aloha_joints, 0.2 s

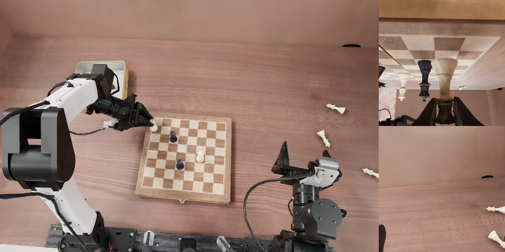R joints -8 0 1 -2 -3 3, 245 -281 188, 99 -12 -4, -12 -99 -7, 96. L joints 2 111 73 -54 48 -87, 345 142 90, 1 -74 -67, 100 2 -1, 16. Camera 2 -6 809, 42 3 -90, 7 -100 0
[0.030, 1.933, 1.274, -0.950, 0.842, -1.524, 0.17, -0.145, 0.005, 0.013, -0.040, -0.050, 0.047, 1.00]

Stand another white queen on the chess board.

[0.028, 1.945, 1.270, -0.947, 0.900, -1.524, 0.01, -0.145, 0.005, 0.013, -0.040, -0.050, 0.047, 1.00]
